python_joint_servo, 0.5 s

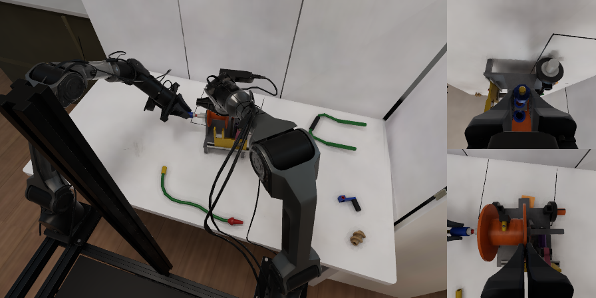R joints 41 110 -87 -24 46 46, 403 -38 176, 50 8 -86, 14 -99 -1, 3. L joints -7 120 -81 -54 55 -72, 414 108 105, 10 -70 -71, 99 16 -2, 19. Camera -159 -195 799, 55 16 -82, 29 -96 0
right.servo_j([0.723, 1.928, -1.526, -0.417, 0.803, 0.810])
right.gripper.move(0.003)
left.servo_j([-0.115, 2.094, -1.408, -0.948, 0.968, -1.263])
left.gripper.move(0.019)

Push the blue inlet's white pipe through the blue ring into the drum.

right.servo_j([0.721, 1.946, -1.490, -0.434, 0.753, 0.837])
right.gripper.move(0.000)
left.gripper.move(0.000)
